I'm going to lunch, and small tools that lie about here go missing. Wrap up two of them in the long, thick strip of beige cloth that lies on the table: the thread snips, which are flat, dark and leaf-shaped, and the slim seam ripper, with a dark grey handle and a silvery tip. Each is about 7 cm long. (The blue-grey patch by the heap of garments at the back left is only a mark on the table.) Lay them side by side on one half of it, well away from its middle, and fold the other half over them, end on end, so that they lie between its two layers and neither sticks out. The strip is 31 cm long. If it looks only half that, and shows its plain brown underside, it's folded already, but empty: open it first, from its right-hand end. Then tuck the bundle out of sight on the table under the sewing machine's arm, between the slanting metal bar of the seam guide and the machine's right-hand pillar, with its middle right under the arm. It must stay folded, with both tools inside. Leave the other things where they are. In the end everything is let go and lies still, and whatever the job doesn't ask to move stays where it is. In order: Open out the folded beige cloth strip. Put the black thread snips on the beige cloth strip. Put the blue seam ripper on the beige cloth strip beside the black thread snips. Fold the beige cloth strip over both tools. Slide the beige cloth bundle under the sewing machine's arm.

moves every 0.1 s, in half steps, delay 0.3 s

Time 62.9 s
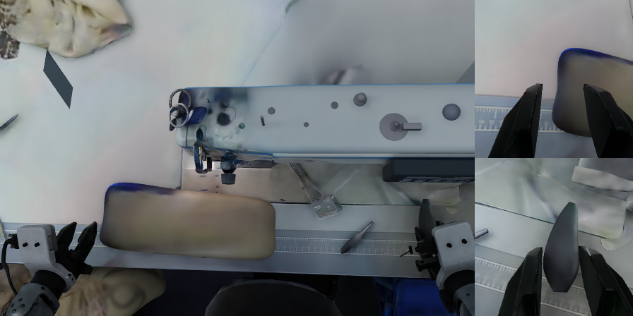C579 R557709253482571568596498529027e554674181 L423701256519564574597476495033e428644187

R418500492500456500500
R414500492500456500500
R413500490500456500500
R413500490500456500500
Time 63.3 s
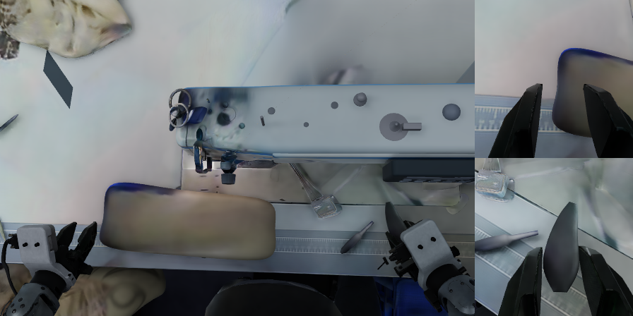C579 R543709251461571558583500556027e559673182 L423701256519564574597476495033e428644187

R415502488498458500500
R415502488498458500500
R415502486498458500500
R415504484498456498500
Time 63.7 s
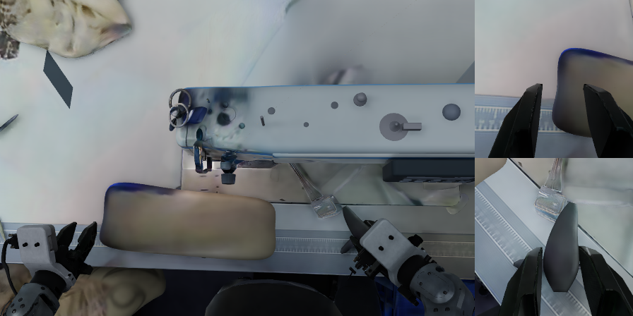C579 R528708251447571547565499576027e563674189 L423701256519564574597476495033e428644187

R417504484498456498500
R419506482496456498500
R421508482494458498500
R419508484496458498500
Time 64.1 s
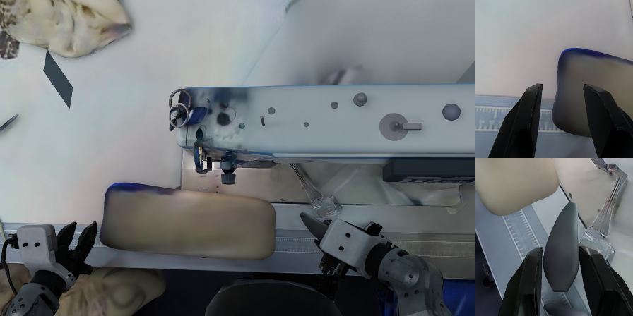C579 R513707250436570531542497591027e565678201 L423701256519564574597476495033e428644187

R419510484496458496500
R421512486498458496500
R423514490496460496500
R428524500498474496500
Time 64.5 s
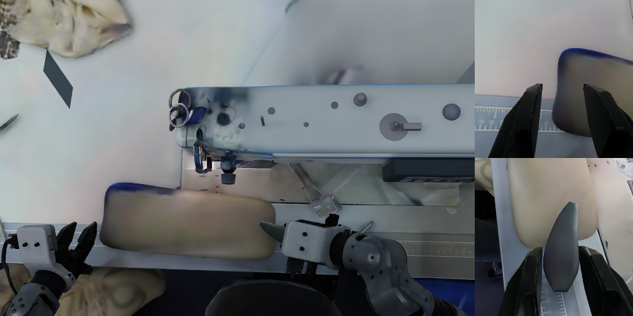C579 R501707248430570515519498598027e562681213 L423701256519564574597476495033e428644187

R432532507498488498500
R456538506
R474534509
R490520508
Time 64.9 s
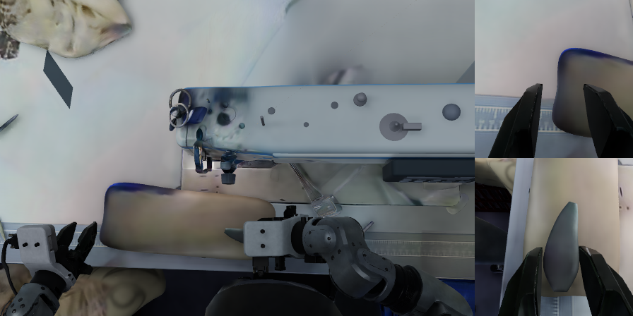C579 R486710247429571499498500600027e554682225 L423701256519564574597476495033e428644187

R492506504
R494498502502500500514
R494498502502500500514
R494498502502500500509
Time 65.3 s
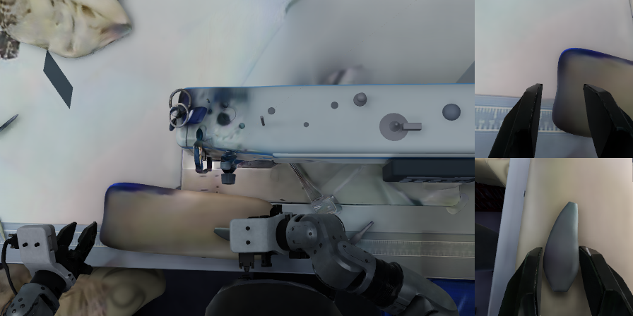C579 R484714248430571499498500600027e551683225 L423701256519564574597476495033e428644187

R494496502
R496498504
R498498504
R516480499
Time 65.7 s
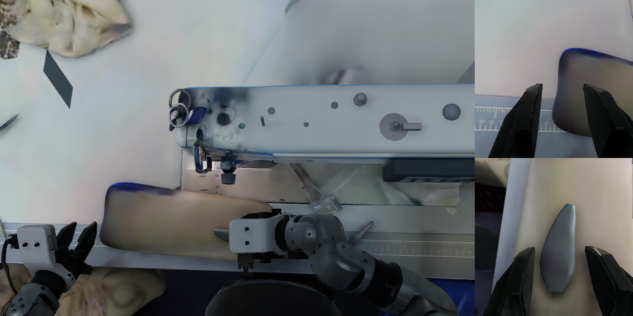C579 R483714248430571498498500600039e550683225 L423701256519564574597476495033e428644187

R532462494
R556460493
R572476496500502500500
R566486497
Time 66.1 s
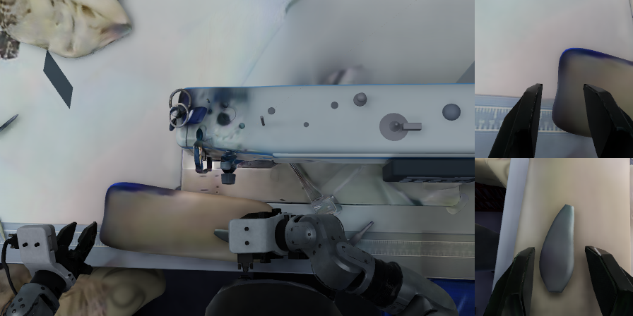C579 R486712247430572499498500600039e553682225 L423701256519564574597476495033e428644187

R562486497500498500500
R568490499
R574494500
R572490500502500502500
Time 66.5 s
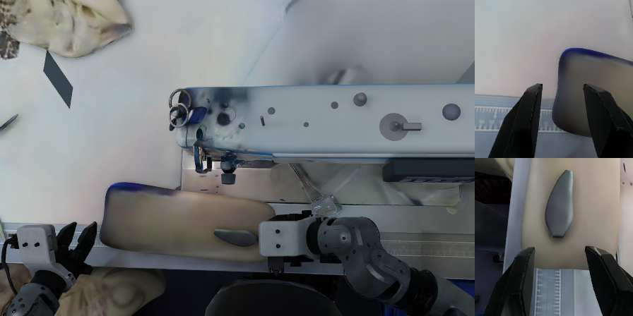C579 R498709247432573500499499600039e562679221 L423701256519564574597476495033e428644187

R574490502502500500500
R568492501
R568494503508490502500
R568496503512482503500
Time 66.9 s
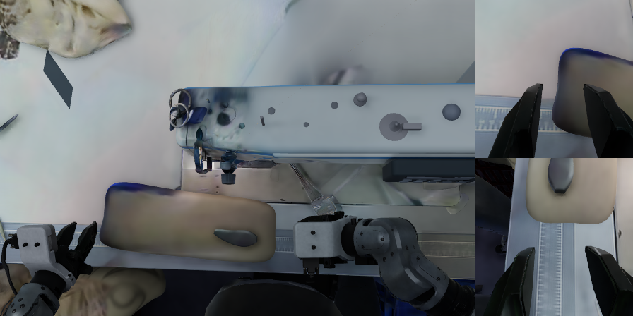C579 R512709246433575500500500600039e570674215 L423701256519564574597476495033e428644187

R550496503512484503500
R540494504514482505500
R540498502514480503500
R544500500512480501500
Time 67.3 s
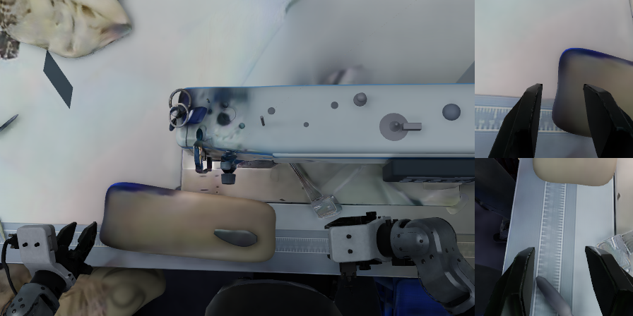C579 R523709246433574498492495600039e576669209 L423701256519564574597476495033e428644187

R530498500508488502500
R526498501506490502500
R524498501506490502500
R526500501506492502500
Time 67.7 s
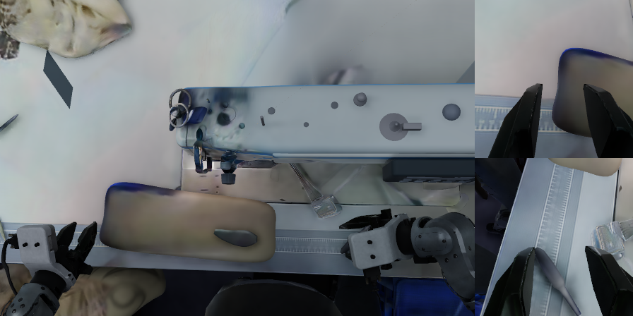C579 R528710246432573496481487597039e578666208 L423701256519564574597476495033e428644187

R524498501506494502500
R524498501504494500500
R524498501504494500500
R524498501504494500500
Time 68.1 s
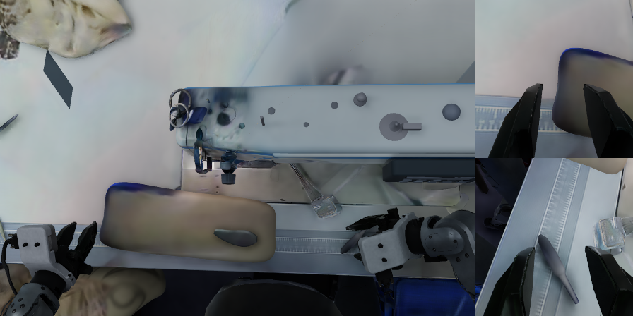C579 R531710246432573495475483595039e578665208 L423701256519564574597476495033e428644187

R518496503504496502500
R514496503
R510496503
R508496506
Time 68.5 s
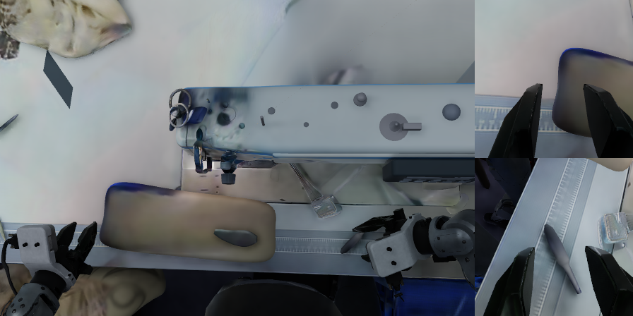C579 R533710246432573493471481594039e579665207 L423701256519564574597476495033e428644187

R508496506
R508496506
R506496504
R504498502
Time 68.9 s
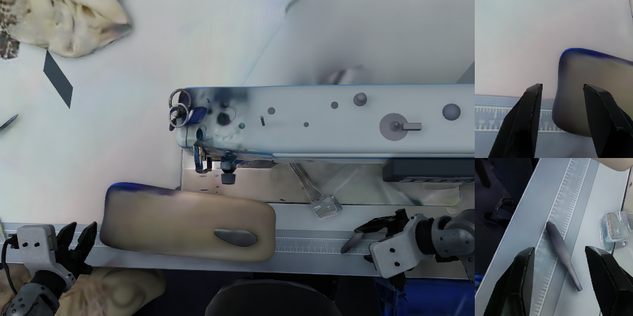C579 R534710246432573493470480593039e579664207 L423701256519564574597476495033e428644187

hold
hold
hold
R492512498
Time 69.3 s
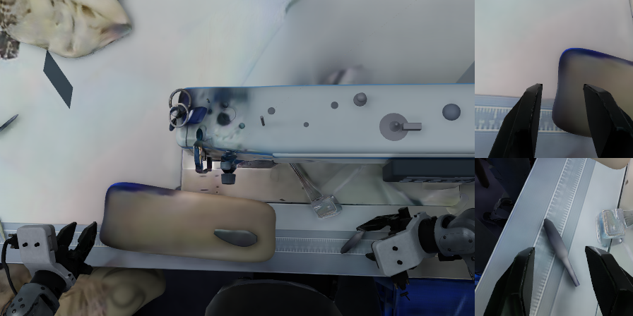C579 R535710246431572494471480593039e579664208 L423701256519564574597476495033e428644187

R484524499502500498500
R486532499
R492532498
R496530500
R496528498
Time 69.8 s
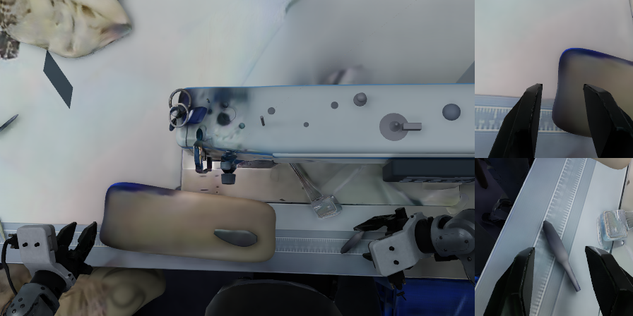C579 R533712246431572494471480594039e578665208 L423701256519564574597476495033e428644187

R498522498
R498516498
R498510498500500498494
R498510498498502498494
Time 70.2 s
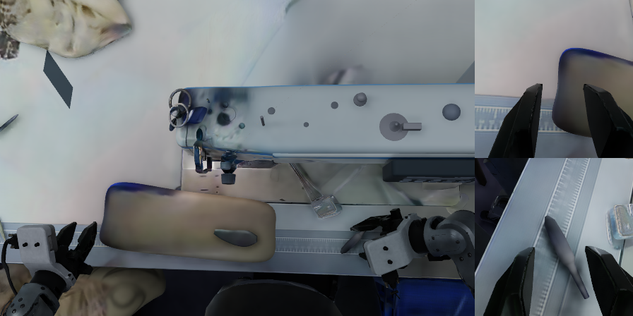C579 R533716246432573495471480594039e577668208 L423701256519564574597476495033e428644187

R500510498498502496488
R500508498498500498488
R498508498498500498488
R500506498500500498488
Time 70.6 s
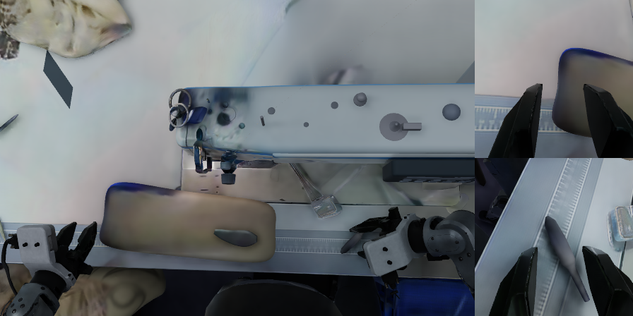C579 R533717246431572495470479593033e577668208 L423701256519564574597476495033e428644187

R500506498500502498488
R502504500500502498490
R502504500498500498492
R502504500498500498493
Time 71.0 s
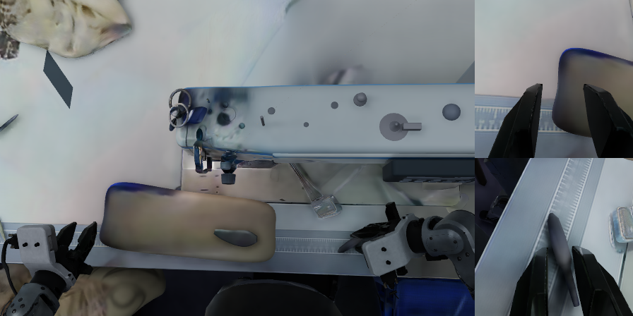C579 R532717246431572494470479593016e576668208 L423701256519564574597476495033e428644187

R502504498498500498495
R502504498498500498495
R502490498498500498504
R502476498
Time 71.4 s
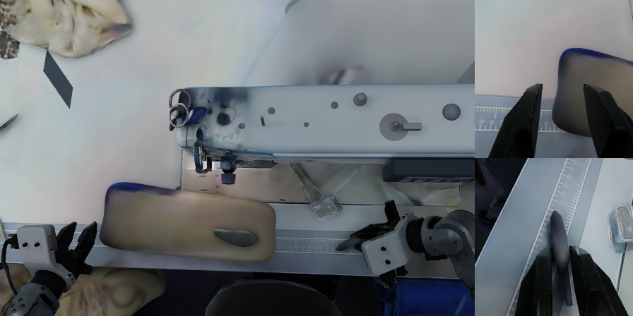C579 R532717246431572495470479593013e576668208 L423701256519564574597476495033e428644187

R500458498
R496440500
R494454500
R496474502
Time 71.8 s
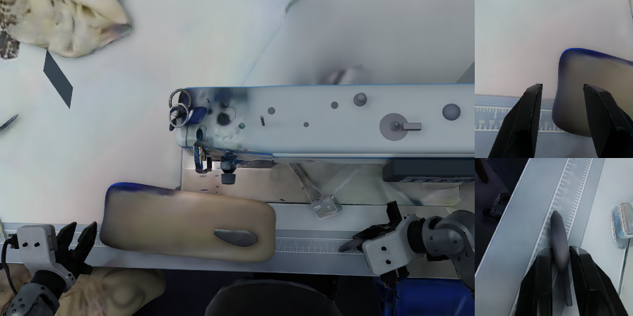C579 R533715246433574494471481594013e577667208 L423701256519564574597476495033e428644187

R496488502
R498492500
R498492500
R498494500
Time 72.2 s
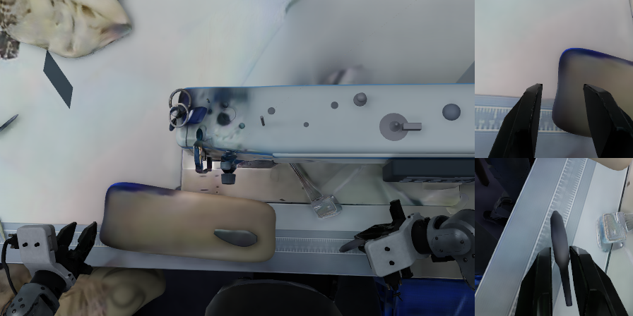C579 R533710246433574494471481594013e579665207 L423701256519564574597476495033e428644187

R498496500
hold
hold
hold
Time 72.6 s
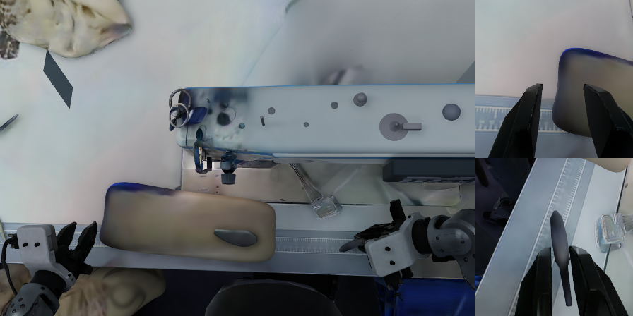C579 R533709246432574494471480594013e579665207 L423701256519564574597476495033e428644187

R488498503500504500500
R476498505498508500500
R468500508496512500500
R466502506496512498500
R466502506496512498500
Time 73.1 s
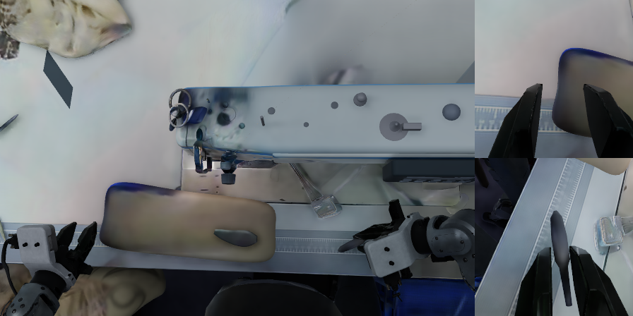C579 R532709246432573495472480594013e579665207 L423701256519564574597476495033e428644187

R466502506496512496500
R472504505496510496500
R472504505498510498500
R470504506496512498500
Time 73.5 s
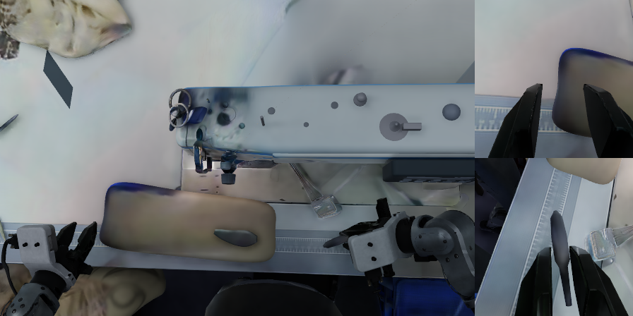C579 R526708247431573498478483596013e577667208 L423701256519564574597476495033e428644187

R466502506496512498500
R466502506496512498500
R466502506496512496500
R466502506498512496500
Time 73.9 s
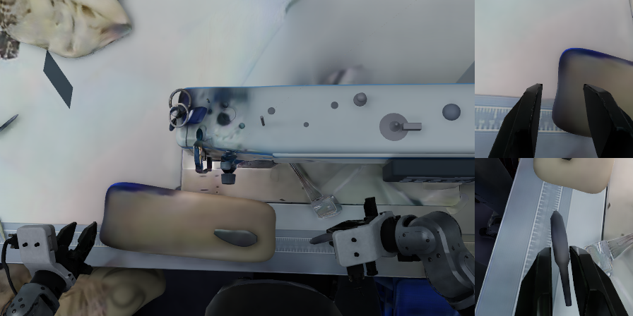C579 R521708248432573500485486598013e575670210 L423701256519564574597476495033e428644187

R472502503498510496500
R474504503498510498500
R470502506498510498500
R466502506498510498500
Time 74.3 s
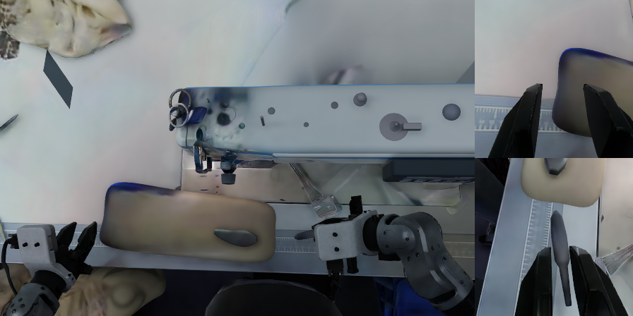C579 R515708249432574503492488599013e572673212 L423701256519564574597476495033e428644187

R466502506498512498500
R466502506498512498500
R466500506498512496500
R474500505498508496500
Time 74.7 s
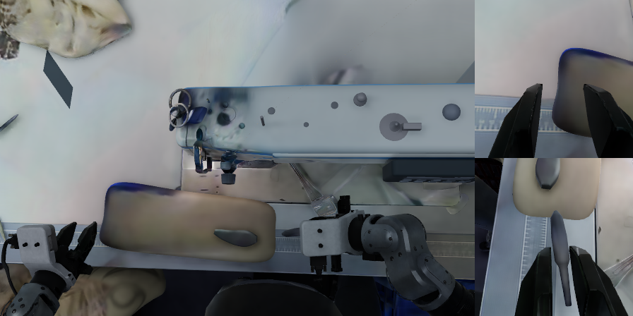C579 R510708250433574506498491600013e568676215 L423701256519564574597476495033e428644187

R474502503498510496500
R470502506498510498500
R464500506498512498500
R466500508498512498500
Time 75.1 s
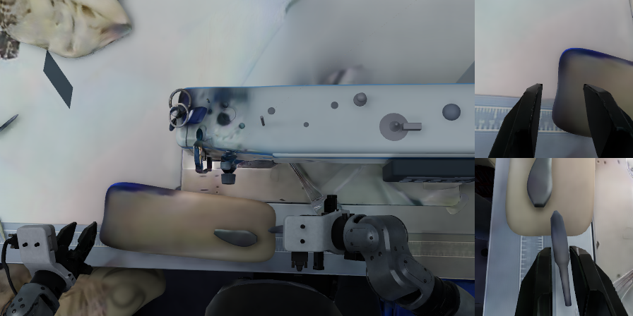C579 R505708251434575508504493600013e564679218 L423701256519564574597476495033e428644187

R466502508498512496500
R466502508498512496500
R474502505500510496500
R474504505500510498500
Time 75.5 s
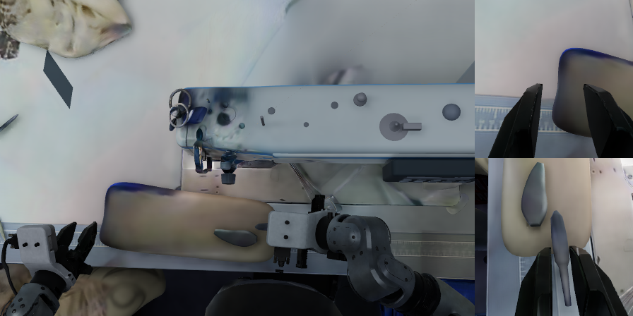C579 R499707252435575510511496599013e558681222 L423701256519564574597476495033e428644187

R470504507500508498500
R464502508500508498500
R466504510500510496500
R464504508500510498500
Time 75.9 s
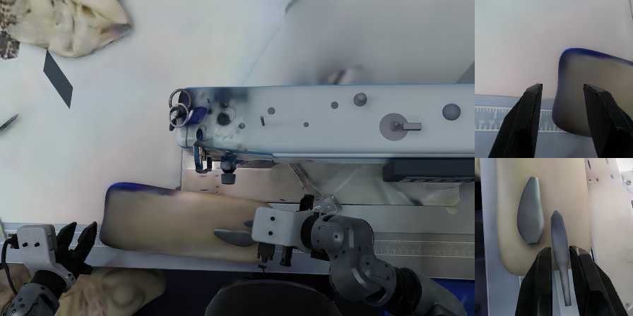C579 R493708253436576513518499598013e552683225 L423701256519564574597476495033e428644187

R468504508500508498500
R472508509
R471512511
R469514512e464506492
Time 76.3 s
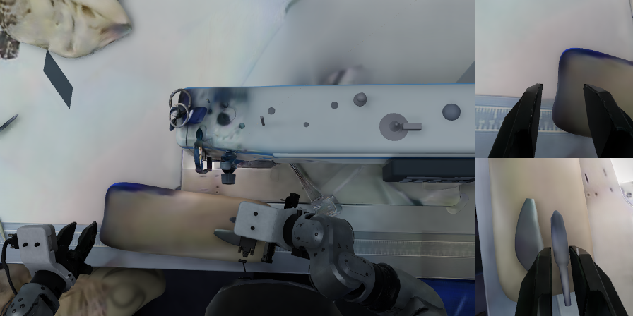C579 R487708254437576515524501597013e546684226 L423701256519564574597476495033e428644187

R467512512e464504492
R476508509
R486512509
R486514505
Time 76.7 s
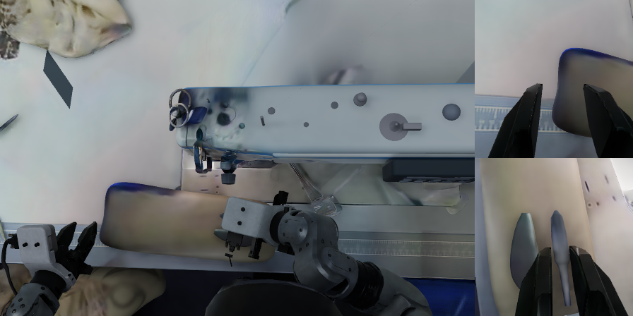C579 R483711256438577515525501597013e541684226 L423701256519564574597476495033e428644187

R486508503
R488500501
R488496499504498502514
R488494499504498502509
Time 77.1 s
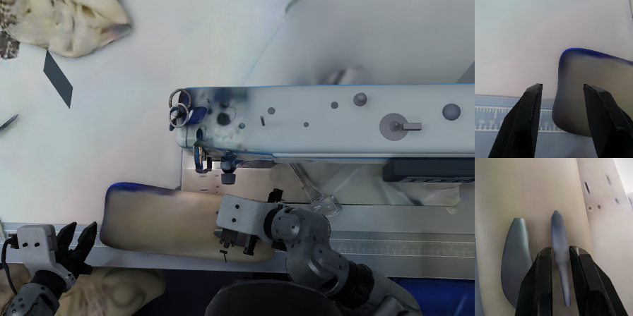C579 R482714257439578516525500597013e539685225 L423701256519564574597476495033e428644187

R490494499
R490494499
R492496498
R496498498
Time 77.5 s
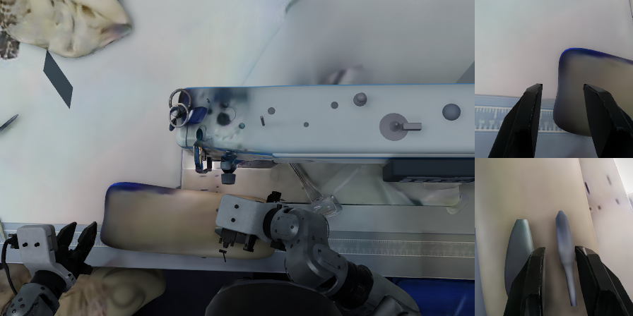C579 R481714257438577516525500597022e539685224 L423701256519564574597476495033e428644187

R504488498
R512480495
R518472493
R522474491
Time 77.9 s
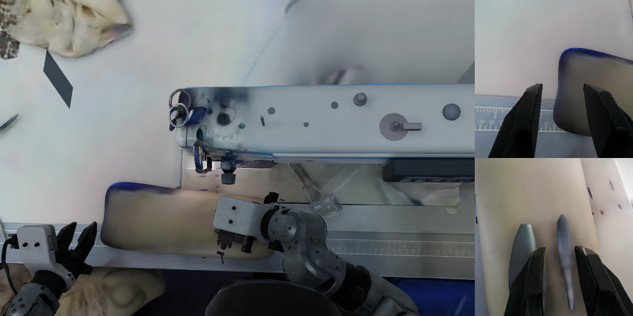C579 R481713256438577516525500597022e539685224 L423701256519564574597476495033e428644187

R514480493
R518492493500498504500
R524502493502496508500
R530504491503496512500e534510454
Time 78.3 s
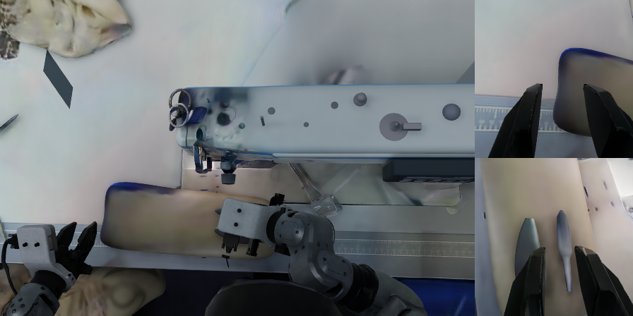C579 R483709255438577517524499597022e541685225 L423701256519564574597476495033e428644187

R525500489503494516500e532508452
R520498495503496512500
R522498499504496510500
R522500491503494512500
